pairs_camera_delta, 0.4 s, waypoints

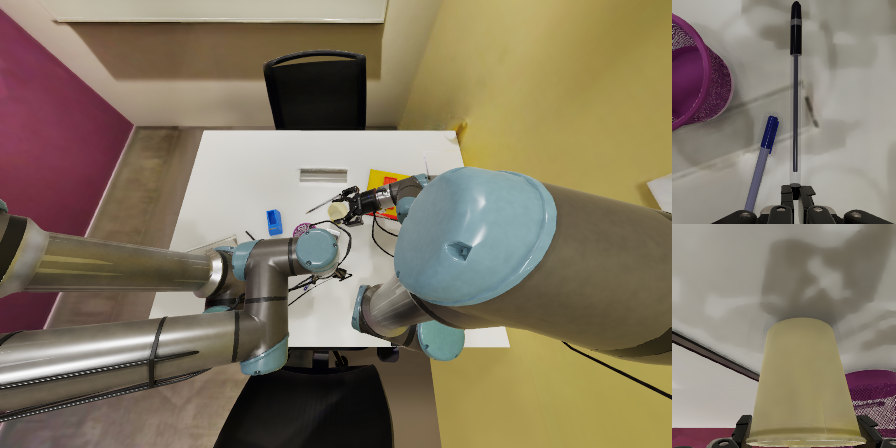R -3 -45 754, -86 23 45, 7 93 -35, 73. L -34 150 653, -1 35 94, 94 31 -11, 8. Camera 764, 0 -35 -94

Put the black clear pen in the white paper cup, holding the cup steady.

R: position x=+0 y=+0 z=+0 rotation rx=+0.2 ry=-0.1 rz=-0.1 grip=-1 | L: position x=+0 y=-5 z=-13 rotation rx=+0.0 ry=+0.2 rz=-0.5 grip=-8
